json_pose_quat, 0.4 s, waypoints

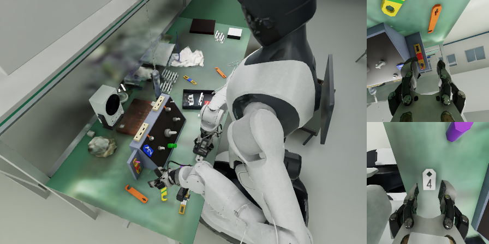R 184 97 33, 1 38 -92, 100 -3 0, 52. L 309 362 149, 79 13 -60, 2 97 24, 45. Camera 48 628 995, 26 -56 -79, -91 -41 0
{"right": {"position": [0.184, 0.097, 0.033], "rotation": [0.136, -0.702, -0.684, -0.141], "gripper": 0.052}, "left": {"position": [0.309, 0.362, 0.149], "rotation": [0.432, 0.063, 0.893, 0.105], "gripper": 0.045}}

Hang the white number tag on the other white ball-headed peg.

{"right": {"position": [0.184, 0.096, 0.010], "rotation": [0.134, -0.700, -0.688, -0.139], "gripper": 0.053}, "left": {"position": [0.309, 0.362, 0.148]}}
